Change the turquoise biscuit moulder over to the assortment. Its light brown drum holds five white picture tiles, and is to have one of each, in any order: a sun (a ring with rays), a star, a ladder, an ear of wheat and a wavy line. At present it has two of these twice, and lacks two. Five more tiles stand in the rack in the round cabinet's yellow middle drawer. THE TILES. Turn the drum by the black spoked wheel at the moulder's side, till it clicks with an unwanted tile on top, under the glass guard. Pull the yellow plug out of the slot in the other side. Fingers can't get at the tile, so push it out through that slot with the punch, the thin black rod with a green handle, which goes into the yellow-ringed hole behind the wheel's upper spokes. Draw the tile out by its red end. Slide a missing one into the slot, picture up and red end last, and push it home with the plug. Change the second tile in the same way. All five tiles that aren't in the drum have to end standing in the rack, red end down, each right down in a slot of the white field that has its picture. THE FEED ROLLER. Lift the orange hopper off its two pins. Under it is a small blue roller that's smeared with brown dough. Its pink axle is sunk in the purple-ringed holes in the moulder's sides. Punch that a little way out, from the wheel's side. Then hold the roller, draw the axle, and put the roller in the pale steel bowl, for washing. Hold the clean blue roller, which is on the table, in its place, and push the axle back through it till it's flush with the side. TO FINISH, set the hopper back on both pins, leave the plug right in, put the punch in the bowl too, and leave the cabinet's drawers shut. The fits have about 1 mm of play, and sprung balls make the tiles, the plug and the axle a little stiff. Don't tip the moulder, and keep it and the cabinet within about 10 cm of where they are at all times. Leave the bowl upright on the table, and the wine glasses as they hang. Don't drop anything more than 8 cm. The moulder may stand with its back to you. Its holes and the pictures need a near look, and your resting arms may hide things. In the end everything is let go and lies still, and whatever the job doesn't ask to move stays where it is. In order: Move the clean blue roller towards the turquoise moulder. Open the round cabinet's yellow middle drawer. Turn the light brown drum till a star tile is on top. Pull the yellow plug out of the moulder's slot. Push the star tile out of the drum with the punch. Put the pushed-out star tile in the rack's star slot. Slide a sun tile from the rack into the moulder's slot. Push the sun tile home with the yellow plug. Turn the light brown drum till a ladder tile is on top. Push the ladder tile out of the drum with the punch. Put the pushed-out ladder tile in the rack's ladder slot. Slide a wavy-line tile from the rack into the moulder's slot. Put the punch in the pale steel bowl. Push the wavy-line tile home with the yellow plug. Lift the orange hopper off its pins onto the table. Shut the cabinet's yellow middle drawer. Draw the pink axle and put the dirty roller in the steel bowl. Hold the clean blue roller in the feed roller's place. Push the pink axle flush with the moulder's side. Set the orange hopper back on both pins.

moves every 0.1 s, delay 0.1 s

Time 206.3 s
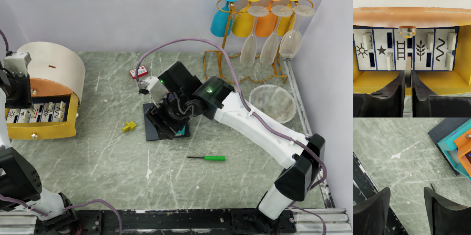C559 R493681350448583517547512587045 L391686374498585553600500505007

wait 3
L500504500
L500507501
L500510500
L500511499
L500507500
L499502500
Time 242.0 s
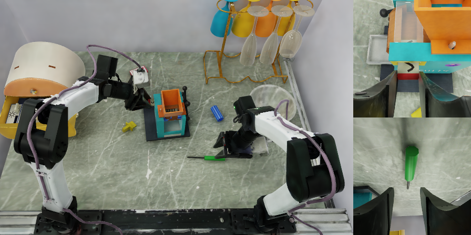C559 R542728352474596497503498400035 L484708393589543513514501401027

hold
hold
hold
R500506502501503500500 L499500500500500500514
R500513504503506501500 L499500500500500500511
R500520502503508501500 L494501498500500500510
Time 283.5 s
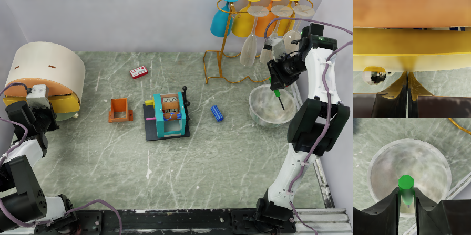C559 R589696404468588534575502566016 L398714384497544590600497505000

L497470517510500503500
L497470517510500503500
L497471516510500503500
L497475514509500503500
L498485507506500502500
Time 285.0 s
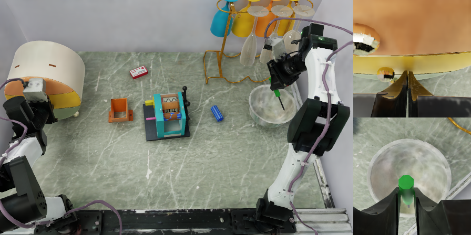C559 R589696404468588534575502566016 L397706389495535594600499505000

L501502499
L501502499
L501503499
L501503499
L501502499
L501503499
R498510498498489495490 L500502499
R495519495497478490490 L500502499
R492529494495470487490 L500502499
R487537493492465486490 L501502500
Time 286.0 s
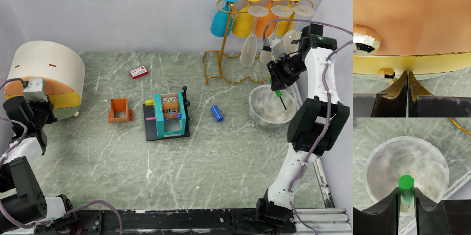C559 R590697404470590532570498572016 L397706389495534594600499505000

R484541492490464485490 L501502499
R485542491490464485490 L500502499
R488541491491467486490 L500502499
R490541491491470488490 L500502499
R494544490491476490490 L501502499
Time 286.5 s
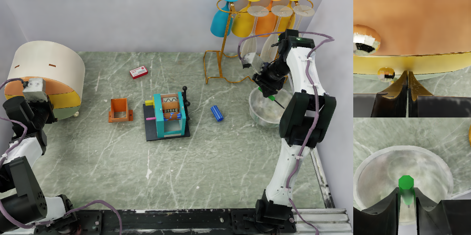C559 R584708403476596515537495593016 L397706389495535594600499505000

R497545491491481492490 L501502499
R498541491493488495490 L501502499
R498535493495492497490 L500502500
R497525494496495499490 L501502499
R496518495497496500490 L501502500
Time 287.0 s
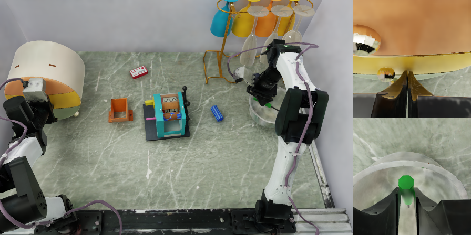C559 R584719401481598505522499597016 L397706389495535594600499505000

R496514495497496500490 L501502499
R495514494497496500490 L500502499
R495514493496496500490 L500502500
R495513492496496500490
R496511493496497500490
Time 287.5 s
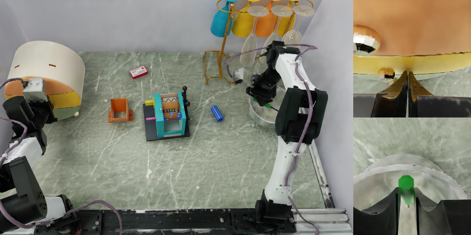C559 R584721402481598505521499598016 L397706389495535594600499505000

R497508495497498500490
R498504497
R500502499
hold
hold
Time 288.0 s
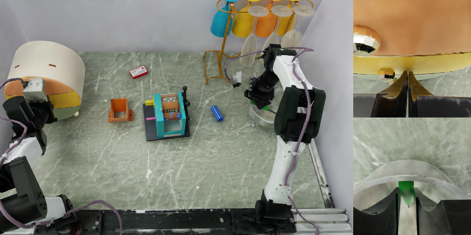C559 R583724400481598502519502598016 L397706389496535594600499505000

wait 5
R500499500500500500516 L502503490497500499500
R500499500500500500516 L503505481496501499500
R496487495499500507515 L503504473495500498500
R491475490498499514500 L502502468496499499500
R491457492500499521500 L510507468496496490500
R492442496503500526500 L519516469495494482500
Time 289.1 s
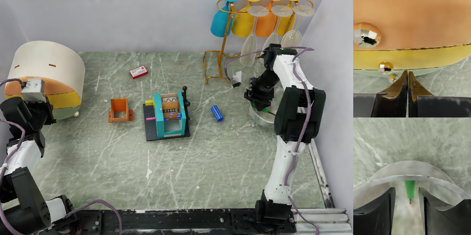C559 R581722399477597500517504598031 L398702385497534594600499504000

R498447499504501522500 L539521475494491467500
R500459498503501518500 L554521479495488456500
R492475495501500514500 L567518483496487450500
R486481495500499512500 L569517484496486448500
R471484493502499509500 L564515486495484447500
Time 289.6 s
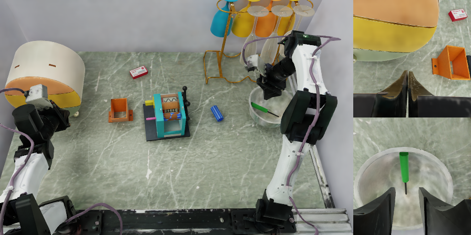C559 R583706401461592507519500598031 L416702380506534594593463508000

R459482493504498505500 L560512488495483447500
R436481486505497503500 L558507492496483447540
R418472482508496502500 L556501494497483448540
R411464479510496502512 L555498496497483447535
R412462479512497502512 L554497497496484447505
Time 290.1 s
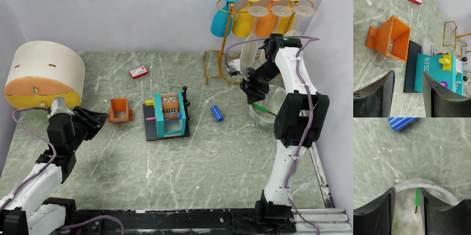C559 R564706396458591502510502599032 L445703375520534592556419517038

R417467480511498502508 L552502496493486449500
R420474479509499503500 L551503495492487451500
R420477480508499503500 L542505495493489460500
R420478480508499504500 L534506496494490468500
R423477482509499506500 L518508503496491481500
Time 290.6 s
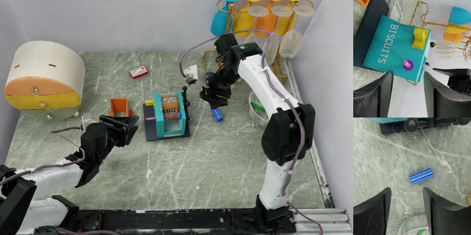C559 R529698385458591504497494600042 L471706372534532589508405531041

R427476486510499507500 L508510510497492490500
R435481491511499509500 L499506511499493495500
R441487497511499510500 L496498510501494497500
R459499500509499509500 L495491507503495497500
R476512499505500507500 L494491505503495498500
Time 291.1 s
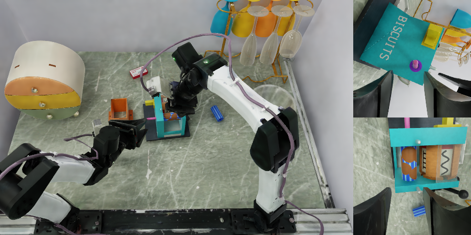C559 R503697377454588506488487598042 L477711373534534588498407537041

R491512500502502505500 L493494504503495498500
R495501503503503505500 L493495504503495499500
R493488507505502506500 L494495503502496499500
R493485507505502506500 L495499501501497500500
R495486504504502505500 L497501500
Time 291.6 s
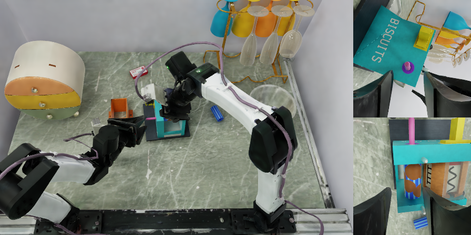C559 R500703376453588506487487598042 L476709375532531590495406534041

R496487503503502505500 L498501499
R497487503503502504500 L499502498
R498489501502501503500 L500502498
R499491500 L500502498
R500496499 L500502498
